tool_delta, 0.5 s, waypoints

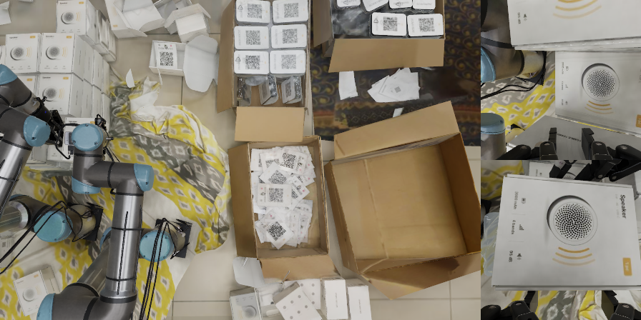R -488 1197 189, -24 96 12, 3 -12 99, 73. L -636 1197 191, 16 87 -46, 2 46 89, 31. Camera 1529, 0 100 10, 100 0 0

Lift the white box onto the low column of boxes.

R545503514500501500501 L538504493500499500499
